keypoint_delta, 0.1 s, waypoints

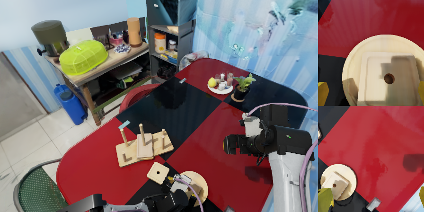R 287 552 315, -1 89 46, 100 2 -3, 94. L 79 785 253, 48 57 66, 82 -2 -58, 94. Camera 852, -2 72 69, 100 3 0

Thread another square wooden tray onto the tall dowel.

R500500500 L506503492509493497503496504
